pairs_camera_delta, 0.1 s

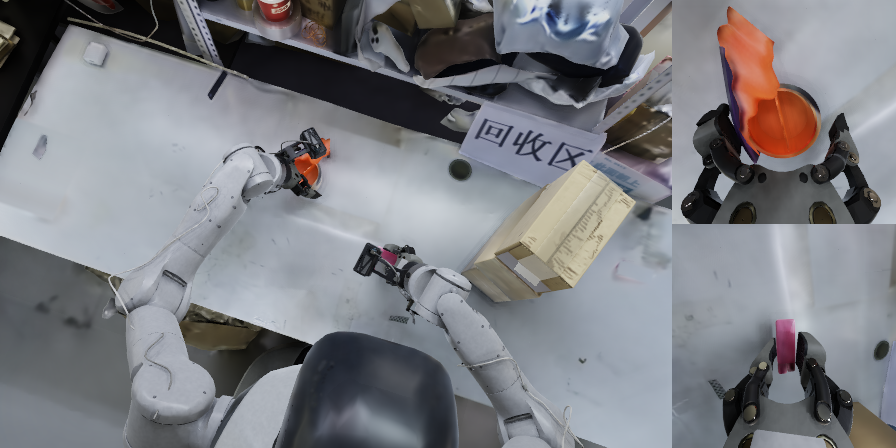R 125 78 1154, -35 -26 90, 45 -89 -8, 27. L -76 -126 1233, 45 -7 89, 51 84 -19, 120. Camera 1206, 0 -22 -98

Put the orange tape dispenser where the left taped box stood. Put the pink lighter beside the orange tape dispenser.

R: position x=-23 y=-23 z=+2 rotation rx=-0.2 ry=-0.9 rz=-0.5 grip=-20 | L: position x=-5 y=-4 z=-17 rotation rx=+0.4 ry=+0.0 rz=-0.2 grip=+1
